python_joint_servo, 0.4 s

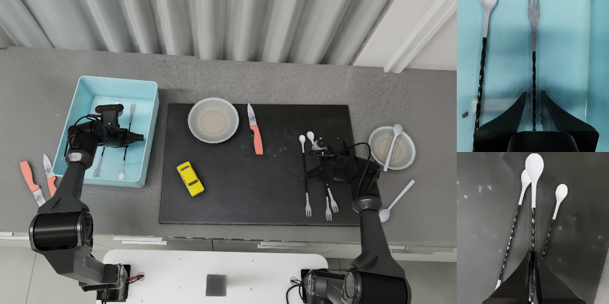R joints -7 81 -58 9 53 -25, 310 -298 58, 32 8 -94, 26 -96 1, 4. L joints 4 98 -70 -16 47 15, 397 294 19, 35 -13 -93, -1 -99 14, 15. Camera 0 -1 921, 38 -2 -93, 3 -100 3
right.servo_j([-0.130, 1.421, -1.014, 0.162, 0.929, -0.436])
right.gripper.move(0.004)
left.servo_j([0.074, 1.709, -1.230, -0.280, 0.812, 0.256])
left.gripper.move(0.015)

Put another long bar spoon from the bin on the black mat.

right.servo_j([-0.243, 1.517, -0.983, 0.091, 0.867, -0.262])
right.gripper.move(0.000)
left.servo_j([0.063, 1.737, -1.221, -0.280, 0.813, 0.254])
left.gripper.move(0.000)
